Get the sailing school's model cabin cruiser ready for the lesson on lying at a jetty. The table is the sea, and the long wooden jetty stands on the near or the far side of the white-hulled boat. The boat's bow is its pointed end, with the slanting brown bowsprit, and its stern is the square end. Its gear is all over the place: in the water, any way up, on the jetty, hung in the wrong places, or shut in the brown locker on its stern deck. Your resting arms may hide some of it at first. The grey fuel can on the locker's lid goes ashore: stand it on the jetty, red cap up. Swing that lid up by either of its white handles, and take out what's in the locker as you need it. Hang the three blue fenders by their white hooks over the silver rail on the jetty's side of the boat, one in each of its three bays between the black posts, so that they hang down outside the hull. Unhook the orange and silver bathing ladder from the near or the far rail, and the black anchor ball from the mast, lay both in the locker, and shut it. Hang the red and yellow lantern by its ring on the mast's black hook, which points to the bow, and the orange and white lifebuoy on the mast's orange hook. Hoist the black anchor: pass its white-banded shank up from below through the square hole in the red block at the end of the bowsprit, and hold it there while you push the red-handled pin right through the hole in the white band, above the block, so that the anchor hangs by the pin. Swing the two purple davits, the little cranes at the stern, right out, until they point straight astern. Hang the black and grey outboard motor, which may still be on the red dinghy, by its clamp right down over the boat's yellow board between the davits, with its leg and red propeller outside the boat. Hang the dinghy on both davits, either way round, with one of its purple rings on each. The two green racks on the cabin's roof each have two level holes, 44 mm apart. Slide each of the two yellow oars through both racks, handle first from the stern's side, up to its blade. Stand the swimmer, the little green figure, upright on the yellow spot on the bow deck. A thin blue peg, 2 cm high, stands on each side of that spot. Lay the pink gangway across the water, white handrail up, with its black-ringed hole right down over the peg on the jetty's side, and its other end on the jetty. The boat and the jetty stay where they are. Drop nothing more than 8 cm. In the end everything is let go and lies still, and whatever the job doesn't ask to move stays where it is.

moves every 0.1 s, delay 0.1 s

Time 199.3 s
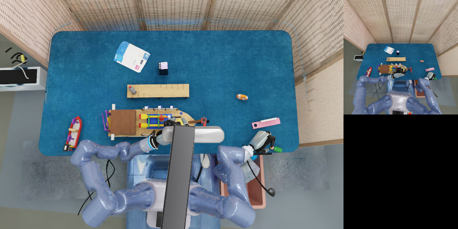C580 R626845268565571473539500592048e566779253 L506779292540536585578438490029e413765256

L477486531477501484500
Re509500499 L475487532476501486500
Re510500499 L474489533475501486500
L471492534474500488500
L470493534473500490500
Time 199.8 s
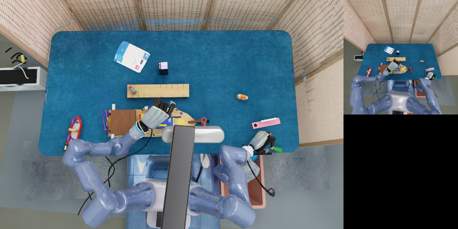C580 R627845268565570473539500592048e568779253 L495772307557556560557420520029e407757256

L466495535473498492500
L463497535473497493500
L459500535472495494500
Re507500499 L456502534472493496500
Re508500498 L453505530474490498500
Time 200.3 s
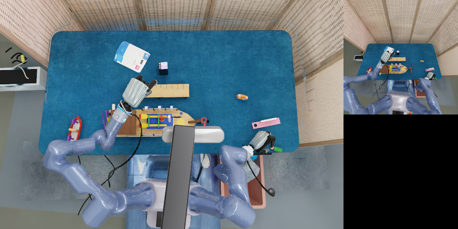C580 R626845268566570472539500592048e568779253 L475771325568569525541436565029e396736253

L452507528476488500500
L462507520481489500500
L472505513487492500500
L488502505494496499500
L495500503
